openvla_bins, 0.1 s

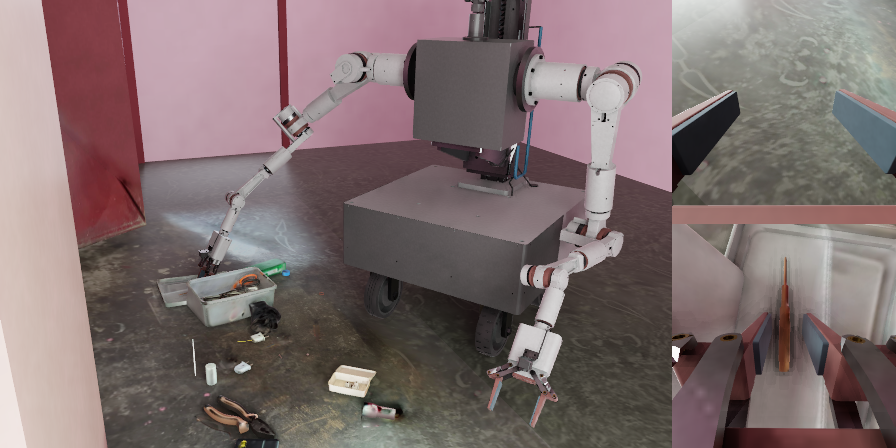R -472 210 2122, -42 91 4, -54 -29 79, 29. L 348 387 1215, -43 85 -32, -83 -23 52, 78. Base. Camera 955, 0 -94 -34

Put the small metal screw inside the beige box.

128 128 128 128 128 128 99 128 128 128 128 128 128 254 128 128 128
